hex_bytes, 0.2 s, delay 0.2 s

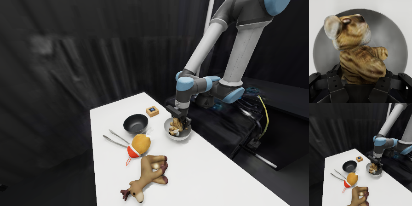R 136 452 408, 0 100 -1, -58 1 82, 60. Camera 524, -3 56 83, 100 6 0

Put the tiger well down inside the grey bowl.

805804827800800800BC1
